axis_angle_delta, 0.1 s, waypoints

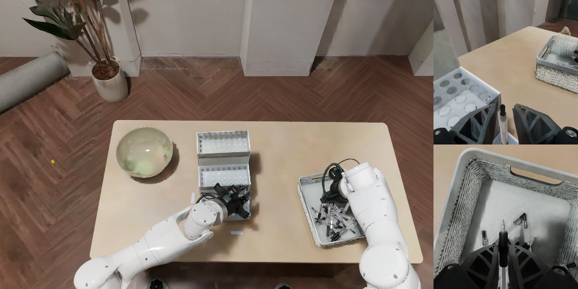R 561 -373 93, 20 12 -97, 49 -87 -1, 9. L 547 -72 150, 64 -59 -49, -69 -72 -3, 16. Camera 68 8 1300, 50 2 -87, 6 -100 0

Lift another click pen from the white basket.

right position: -0.3 -0.2 4.9; rotation: 0.53 -0.85 0.03 0.7; gripper: 0.0
left position: -1.2 1.3 1.9; rotation: -1.00 0.09 0.04 0.7; gripper: 1.6
